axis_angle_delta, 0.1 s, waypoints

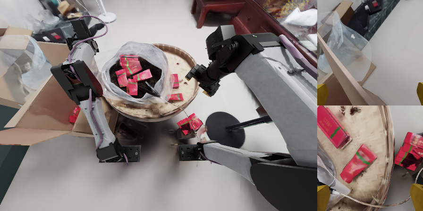R 297 -182 631, 32 -1 -95, -62 -76 -20, 84. L 627 488 603, 56 74 -38, 60 -68 -43, 93. Camera 33 12 990, 41 -2 -91, -2 -100 1

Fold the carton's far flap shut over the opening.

right position: 0.0 0.0 0.0; rotation: -0.12 -0.04 0.99 0.1; gripper: 8.4
left position: -0.8 -1.0 -4.0; rotation: -0.32 0.92 -0.22 7.5; gripper: 9.3
